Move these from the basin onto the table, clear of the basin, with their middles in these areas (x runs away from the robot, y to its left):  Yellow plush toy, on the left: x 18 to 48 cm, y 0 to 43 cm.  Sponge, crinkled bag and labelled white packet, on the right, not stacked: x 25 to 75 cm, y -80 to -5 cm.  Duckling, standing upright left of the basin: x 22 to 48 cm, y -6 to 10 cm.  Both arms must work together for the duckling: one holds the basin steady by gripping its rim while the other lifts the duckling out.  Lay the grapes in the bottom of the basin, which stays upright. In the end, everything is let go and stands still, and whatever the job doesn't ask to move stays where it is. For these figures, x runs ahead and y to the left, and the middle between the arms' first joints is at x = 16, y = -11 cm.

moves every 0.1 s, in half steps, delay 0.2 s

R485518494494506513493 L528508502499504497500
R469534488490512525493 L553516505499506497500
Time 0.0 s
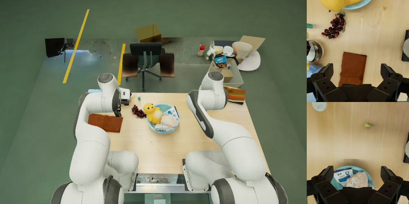C563 R569733359501600500504499400085e571649241 L445734357502600499503499400085e446649239

R461546486486516531485 L580524507499510494500
R461556483482516534492 L599534507500510493500
R460558484483514532492 L602542507498508492500
R457556488483512532492 L602546507496508492500
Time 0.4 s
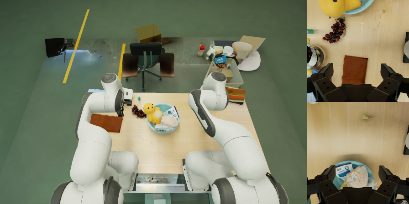C563 R566736358491600497499497400075e572648242 L451734358503600500499500400085e445649240

R456556489484512530493 L602548507496508492500
R455554491486512531493 L601548509494506491500
R458556491486510531492 L602548510494506491500
R460556492486510531492 L602548510494506491500
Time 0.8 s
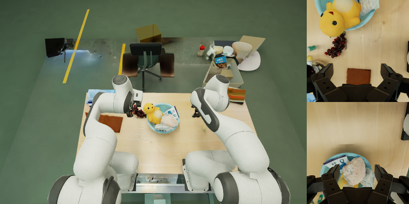C563 R561742355476597491492489401064e574647245 L465738358506600500492501400085e444648242

R462556491486510531492 L602546510496506492500
R466558493486512531492 L604544511496508492500
R467558495486512531493 L605542509494508491500
R467558495486512531493 L606540512493508493500
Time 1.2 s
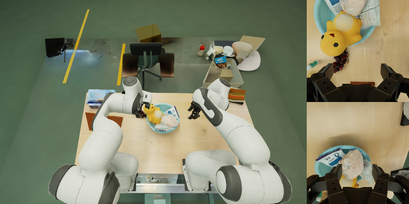C563 R556748354461591488487481403056e576645250 L479743359509600500487501401085e444645249

R467572495489508524500 L605542514493506493500
R466586496491504516500 L606546515493506493500
R465596495493500510500 L605550514494508491500
R469596496494498505500 L597564511493506493500
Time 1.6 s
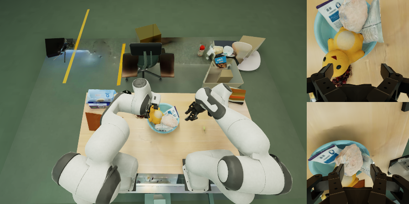C563 R552755353448584486484474405048e577643257 L493747360512599499481502402085e445643256

R475590497 L584572509493504493500
R484578499 L570574507493502495500
R488566499 L559566506493500495500
R493546500 L545558504493498495500
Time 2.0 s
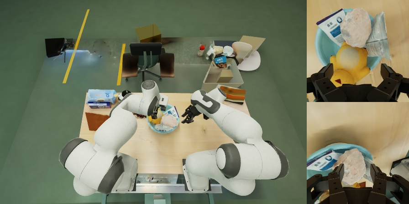C563 R548766352446583485484472405048e577641267 L505755361515599499476502403085e448641266

R494530498 L537550503495496497500
R493518500 L528544502494496498500
R494514501 L524538500494496498500
R494512501 L523534499495496497500
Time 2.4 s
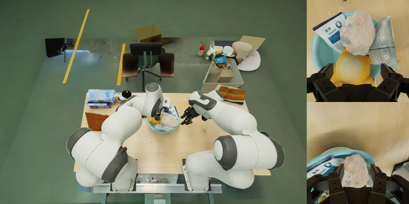C563 R548772352446582483485471406048e576641274 L510762362516599498475502403085e451641273

R494512501 L523532501497496498500
R496512499 L523532499
R497512498 L521534498497496498500
R498508499 L519532496497496498500
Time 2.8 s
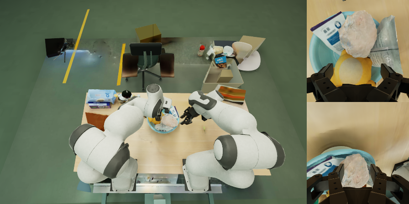C563 R547772352445582484485471405048e576641274 L511765362516599497475501403085e452641277

R500504500 L517526497494496498500
L515522496494496498500
R501496503 L514516497497496498500
R501496503 L516514499497496498500
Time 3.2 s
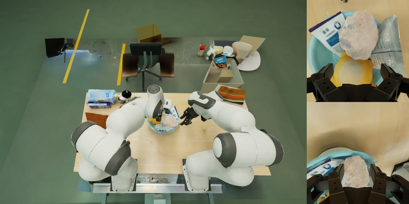C563 R547774352445582483485471406048e576641276 L512768362516599497474501403085e453641279

R501496503 L516514499497496498500
R501496503 L514512497
R499496502 L510510500
R499496502 L506506502
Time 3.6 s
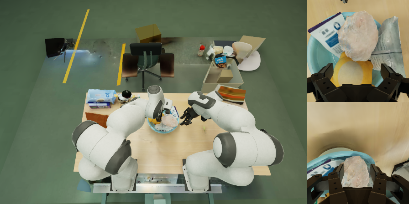C563 R547774352445582483485471406048e576641276 L512769361516599497475501403085e453641280

L503502502
hold
L499496502
L498496499
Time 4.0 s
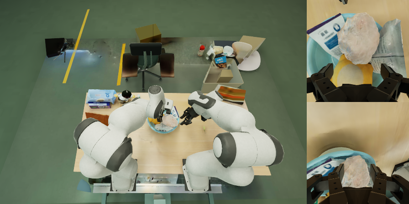C563 R547774352445582483485471405048e576641276 L514770362517598495476500403085e454641282

L498496499
L497498498
L497498498
L497498498
L497498498
L497498498
R493520500500502500500 L501518498
R490542500 L507538500500504500500
R486564500501504498500 L510556500
R488586497 L512572496
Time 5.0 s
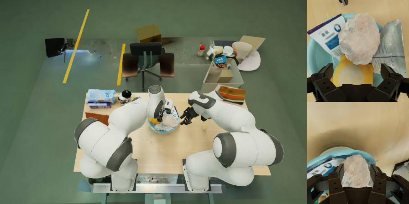C563 R546774353444581484485471406048e576641277 L514770362517598496476500403085e454641283

R495574494 L511580495
R503556492496498495500 L511582495
R497534498496498495500 L511560495500504500494
R488520507 L511538495500504500494
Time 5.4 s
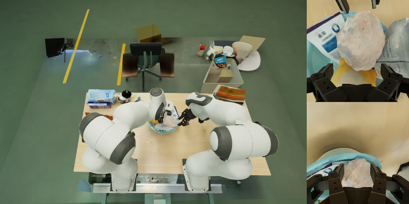C563 R544781353443581486483472406048e574641283 L516778362517599496476500403085e457642288

R479514512 L512518493500504500489
R477514513 L512506496500504500495
R475516512 L514502497501502498490
R475516512 L516502499501502498495
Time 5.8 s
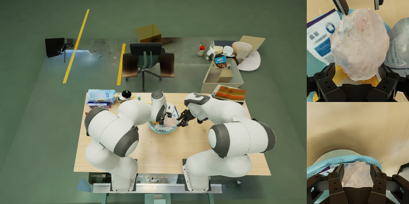C563 R542782353443581486483471406048e573641286 L517784361516599495475499403076e459643294

R479486510 L516474499500502500494
R483454508 L517444497
R484416506 L517406497
R482382502 L514374497
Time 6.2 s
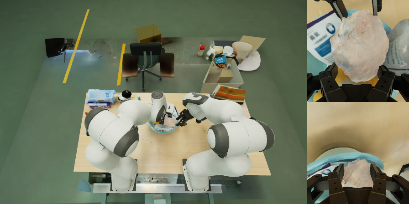C563 R540782354444582486482472406048e573641285 L517783361516599495476499403068e458643293

R482362498 L511358495
R483356493 L510356492
R484394489 L510396490504504501500
R485434487 L511438488503504502500
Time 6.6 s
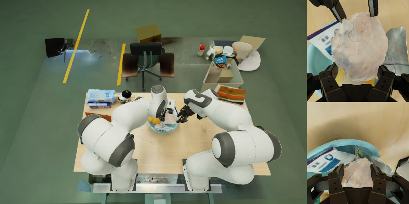C563 R540770356445582485482471406049e575641276 L518769362517598494476498403068e455641284

R485468487 L511474488
R486488485 L512494486499504504500
R486496485 L512502486499504504500
R487494487 L513502487499504504500
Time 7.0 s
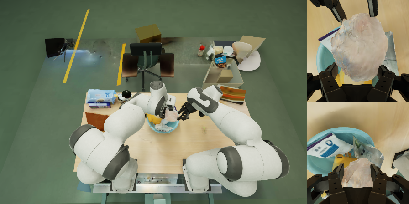C563 R540760356443581487483473405049e578641265 L517759362518598496476501403068e452641275

R487494487 L513500487499504504500
R487494487 L513500487499504504500
R487494487 L513502487499504504500
R487494487 L513500487499504504500
R487494487 L513500487499504504500
R487494487 L513500487499504504500
R487494487 L513500487499504504500
R487494487 L513502487499504504500
R509494472 L534500472499504504500
R529494457 L557500456499504504500
R552494441 L578500442499506504500
R568492433 L594500434501506503500
R562488441 L588498442
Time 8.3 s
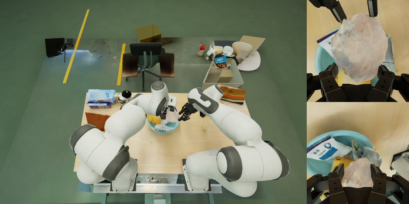C563 R543760354444582485483471406049e578642264 L520759360518598496477500403068e452641275

R564488442 L590500443
R566490443 L590504443
R559494449 L584508448
R562504448 L588518446
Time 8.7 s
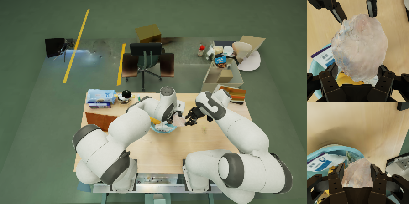C563 R553760346444581483483469406049e578643257 L531758352517598497476501403068e453641274

R565512445 L591528446
R558514450 L583530450
R554532452 L581546453496504502500
R551546457 L575560457498506503500
